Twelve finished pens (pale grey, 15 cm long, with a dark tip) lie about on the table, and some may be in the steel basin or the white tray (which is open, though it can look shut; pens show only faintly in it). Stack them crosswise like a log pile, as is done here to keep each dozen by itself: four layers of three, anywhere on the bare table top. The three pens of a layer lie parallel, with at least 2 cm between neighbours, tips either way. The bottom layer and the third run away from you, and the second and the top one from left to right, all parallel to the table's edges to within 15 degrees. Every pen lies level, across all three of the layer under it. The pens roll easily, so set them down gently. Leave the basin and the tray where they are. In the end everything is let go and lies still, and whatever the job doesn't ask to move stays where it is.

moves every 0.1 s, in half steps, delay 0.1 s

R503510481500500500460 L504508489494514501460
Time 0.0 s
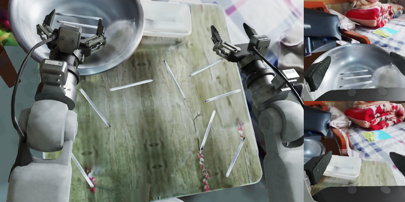C568 R592653357476527593597502525101e625647195 L495655351511528595599498489100e481646188

R506522464500500500460 L508516478488528502460
R510544429500500498460e542464429 L503526463479548510460e360456511
R514556406500500498460e553448411 L509534450474566513460e323432532
R512574386498498498465 L501538447473574521466
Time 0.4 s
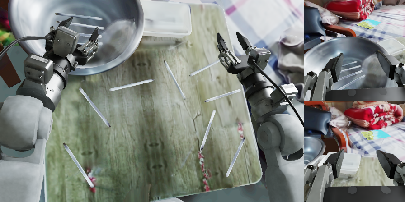C568 R594659346476526594597501524050e628641185 L500660343541541582590497456049e462639192

R513576380498500498477 L502544445472574523478
R516580377495500497491 L505546446474574527492
R519582379e533428423 L506546446479576528500
R518578385e538430438 L506546446483576531500e437430621
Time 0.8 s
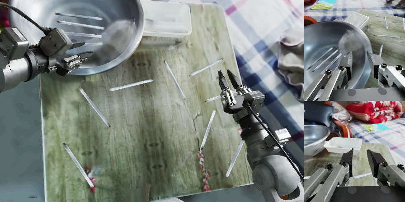C568 R597671323477525594597500524028e632629168 L503668330567562541553498415027e437623209

R512578388495498497500 L507546448488576535500e465446622
R509562413 L509544448492578536500
R509548435 L511542449496578535500
R503522469 L514546455502576534500
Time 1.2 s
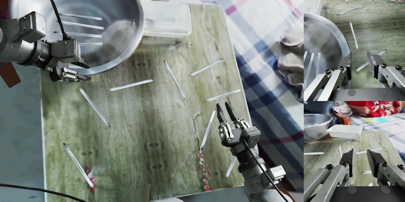C568 R599682306476527593597499525028e637620160 L504677318560580499500499400027e431614231

R499512486e519492503 L517550456506576533500e515472595
Re524496508 L512560465510578533500e516470589
R498502498 L503566473514580534500
L505570483517576527500
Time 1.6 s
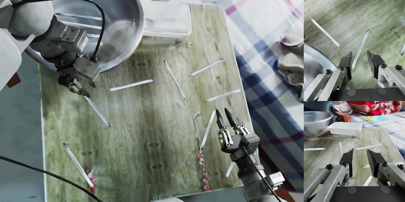C568 R599684304476528593597499525028e638618159 L506689311532593480447500415027e435611248

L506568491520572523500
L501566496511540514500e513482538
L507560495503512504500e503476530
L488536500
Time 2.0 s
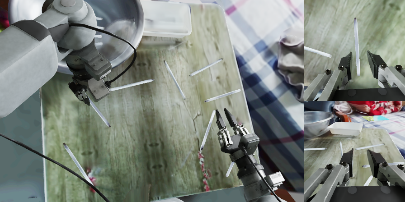C568 R599684304476528593597499525027e639618159 L508702311517597481423501436027e440611256

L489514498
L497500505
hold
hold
